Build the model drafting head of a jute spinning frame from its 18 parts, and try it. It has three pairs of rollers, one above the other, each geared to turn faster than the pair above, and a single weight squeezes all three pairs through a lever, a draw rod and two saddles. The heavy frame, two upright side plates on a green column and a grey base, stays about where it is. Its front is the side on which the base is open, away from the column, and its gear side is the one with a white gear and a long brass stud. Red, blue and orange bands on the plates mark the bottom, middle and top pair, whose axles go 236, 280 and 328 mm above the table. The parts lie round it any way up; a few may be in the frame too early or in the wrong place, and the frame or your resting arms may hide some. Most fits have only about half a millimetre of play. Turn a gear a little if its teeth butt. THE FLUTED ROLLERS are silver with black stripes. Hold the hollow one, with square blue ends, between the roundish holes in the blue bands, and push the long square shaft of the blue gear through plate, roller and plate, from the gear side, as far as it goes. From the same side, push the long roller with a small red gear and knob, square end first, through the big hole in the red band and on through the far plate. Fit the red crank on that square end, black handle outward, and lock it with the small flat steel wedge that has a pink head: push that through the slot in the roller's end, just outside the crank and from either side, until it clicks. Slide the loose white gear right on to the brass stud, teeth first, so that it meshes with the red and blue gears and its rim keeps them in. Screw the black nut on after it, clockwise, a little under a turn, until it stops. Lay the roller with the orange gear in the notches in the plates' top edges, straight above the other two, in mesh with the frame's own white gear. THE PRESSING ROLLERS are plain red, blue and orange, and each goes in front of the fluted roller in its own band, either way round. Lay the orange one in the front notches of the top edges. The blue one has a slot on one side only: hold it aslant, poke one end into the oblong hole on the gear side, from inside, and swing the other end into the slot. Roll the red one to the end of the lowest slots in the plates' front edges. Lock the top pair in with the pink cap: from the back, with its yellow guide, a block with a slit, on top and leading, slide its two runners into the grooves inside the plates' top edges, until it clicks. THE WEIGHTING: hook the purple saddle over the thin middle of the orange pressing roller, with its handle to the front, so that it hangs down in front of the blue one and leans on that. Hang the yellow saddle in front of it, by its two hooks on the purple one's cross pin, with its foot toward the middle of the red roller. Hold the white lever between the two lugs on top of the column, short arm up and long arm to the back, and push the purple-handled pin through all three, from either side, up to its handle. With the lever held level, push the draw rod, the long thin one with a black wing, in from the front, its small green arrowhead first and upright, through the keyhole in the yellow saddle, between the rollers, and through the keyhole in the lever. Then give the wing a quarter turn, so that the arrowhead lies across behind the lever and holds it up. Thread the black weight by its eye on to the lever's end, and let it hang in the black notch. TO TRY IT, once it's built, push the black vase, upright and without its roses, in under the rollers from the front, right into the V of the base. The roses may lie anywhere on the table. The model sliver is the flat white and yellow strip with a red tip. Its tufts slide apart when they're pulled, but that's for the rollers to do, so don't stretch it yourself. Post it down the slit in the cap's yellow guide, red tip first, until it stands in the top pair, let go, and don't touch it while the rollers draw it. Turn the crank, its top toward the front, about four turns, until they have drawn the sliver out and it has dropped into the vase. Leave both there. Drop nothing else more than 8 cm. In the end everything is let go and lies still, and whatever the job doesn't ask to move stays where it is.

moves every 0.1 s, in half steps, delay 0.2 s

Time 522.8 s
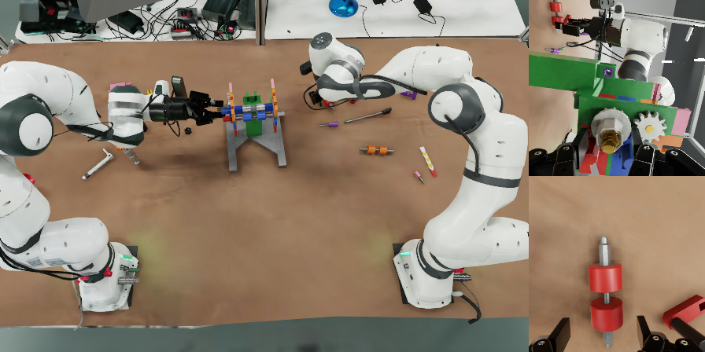C567 R565785453523597508588476542072e621670365 L468729406600499498499401513045e368638337

R503518519
R500512518
R500508518
R498504517
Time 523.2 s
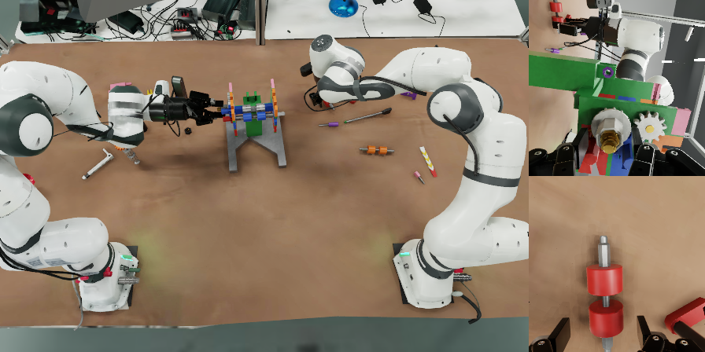C567 R566787453523597508587476542072e621671365 L468729406600499498499401513045e368638337

R498504517
R498504517
R498504517
R498504517
R499504514
R498504510
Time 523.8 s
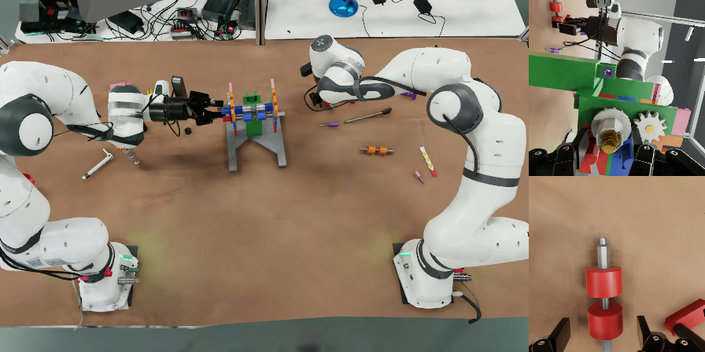C567 R566788454523597509587476542072e621672366 L468729406600499498499401513045e368638337

R497502505
R497500503
hold
hold
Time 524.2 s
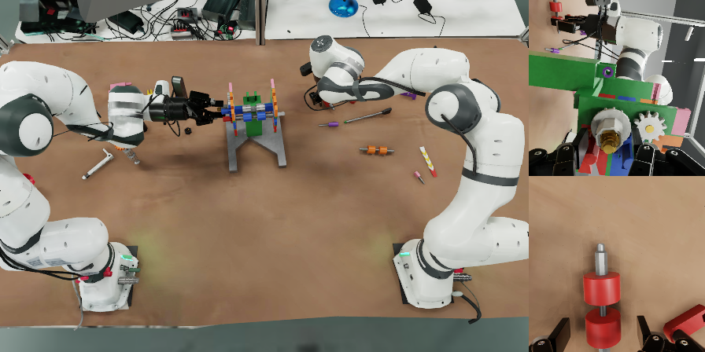C567 R566788455523597510587475542072e620673366 L468729406600499498499401513045e368638337

hold
hold
hold
hold
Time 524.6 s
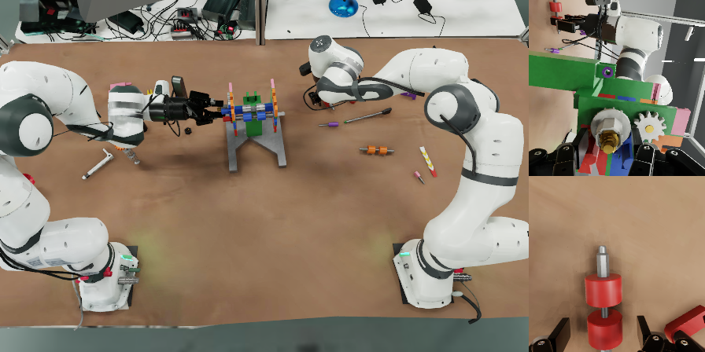C567 R566788455523597510587475542072e620673366 L468729406600499498499401513045e368638337

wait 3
R502498499499500498460
R502498499499500498460
R502498499499500498460
R502498499499500498460
R502498499499500498460
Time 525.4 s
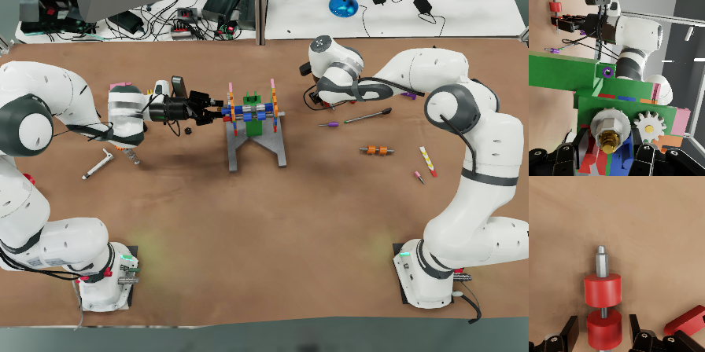C567 R566788455523597510587475542042e620673366 L468729406600499498499401513045e368638337

R500498497499500498463
R500498497499500498463
R500498497500500500463
hold
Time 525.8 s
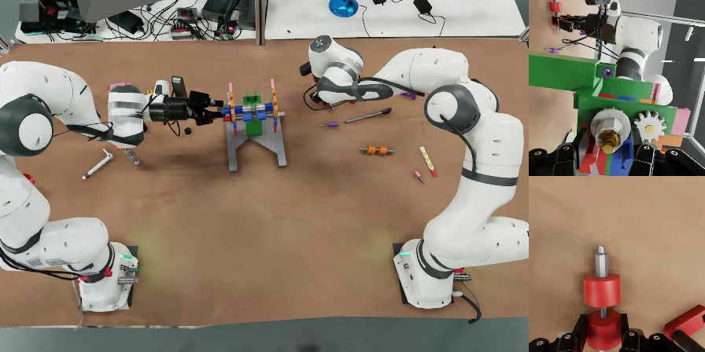C567 R566788455523597510587475542038e620673366 L468729406600499498499401513045e368638337

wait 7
R502484499 L486500502
R502470499 L473500502
R502456499 L460500502
R500442497 L453498500
R502426493500500497490 L446498501
R501414489503498497490 L442498499
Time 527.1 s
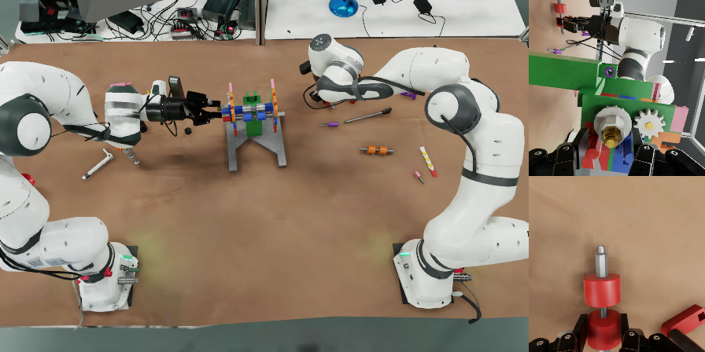C567 R565785456524597511587474542038e620671365 L464729407600499498500401513045e367637336

R500404482503496497490 L444504502499498511500
R500398474503494497490 L450508505498498523500
R501402470502494496490 L458510506497498528500
R502402465502494496490 L466514510498498535515
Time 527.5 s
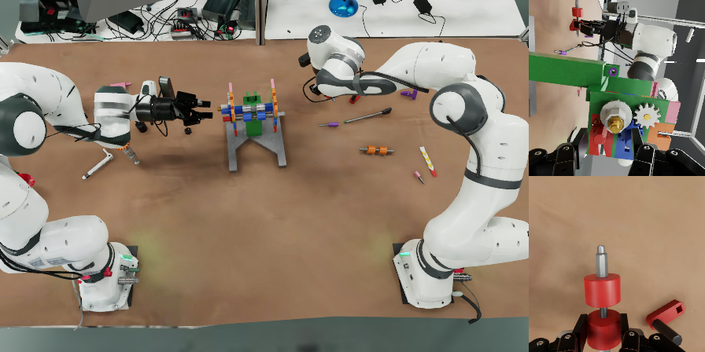C567 R564770457526595516586470542038e620664361 L455731407600504498505401514045e366636333

R499404462503494495490 L469518510498496535515
R498402460505492496490 L472524510499496537514
R501426463502494499490 L481520508499496527500
R501426460503494497490 L482524510499498527500
